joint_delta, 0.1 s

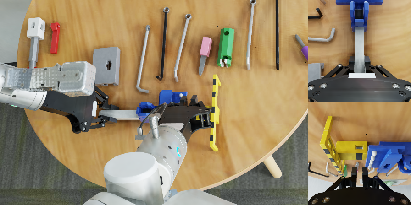R joints 63 21 -96 -87 -73 -4 65, 507 -43 56, 64 0 -77, -3 100 -2, 9. L joints -66 27 94 -49 -31 3 -55, 499 108 18, 1 -51 -86, -100 -1 0, 14. Camera 309 -208 715, 28 31 -91, 10 -95 -29

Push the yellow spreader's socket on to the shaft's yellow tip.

R489488493524491508486491 L500500500500500500500486
